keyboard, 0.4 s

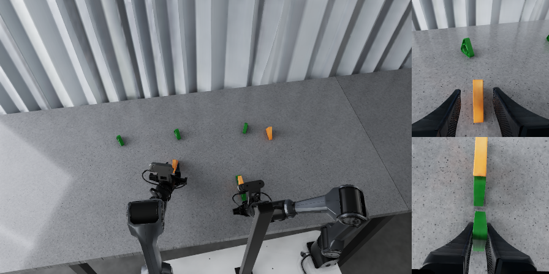R 156 1169 557, -9 86 51, 98 -1 19, 13. L -134 1158 720, 14 29 95, 99 -1 -15, 39. Camera 1206, 0 80 60, 100 0 0

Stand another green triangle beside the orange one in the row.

R> f5 s1 x4 L> d1 f12 w6
